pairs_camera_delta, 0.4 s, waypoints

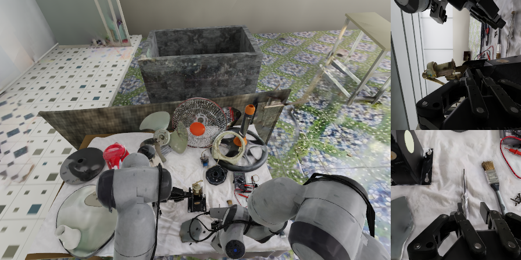R 145 472 1012, 1 16 99, 100 -5 0, 35. L -31 338 1009, 100 -2 -3, 3 70 72, 11. Camera 1108, -3 -69 -72

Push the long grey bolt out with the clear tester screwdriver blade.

R: position x=-5 y=+11 z=+26 rotation rx=+0.1 ry=+0.9 rz=+0.8 grip=+1 | L: position x=+0 y=+0 z=+0 grip=-11
